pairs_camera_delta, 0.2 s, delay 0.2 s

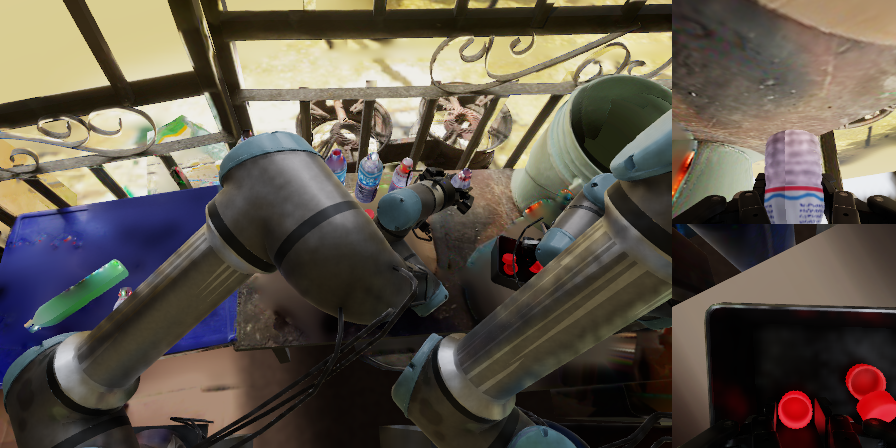R 494 98 918, 7 49 87, -95 -25 21, 35. L 309 -99 941, 63 -24 73, -64 -70 32, 46. Camera 867, 5 -46 -89

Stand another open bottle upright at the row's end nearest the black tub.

R: position x=+0 y=+0 z=+0 rotation rx=-0.1 ry=-0.1 rz=+0.0 grip=-1 | L: position x=+36 y=-20 z=+48 rotation rx=+1.5 ry=+1.6 rz=-0.2 grip=-40
